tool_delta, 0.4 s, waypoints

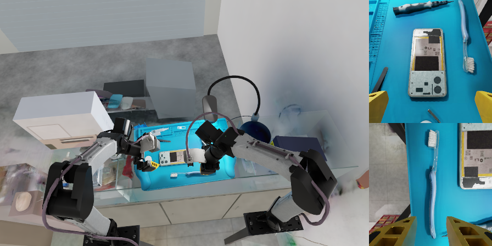R 49 814 312, -36 93 -4, -9 1 100, 30. L -141 825 371, 74 67 9, 11 1 -99, 92. Camera 909, -2 84 54, 100 2 0

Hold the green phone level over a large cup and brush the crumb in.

done
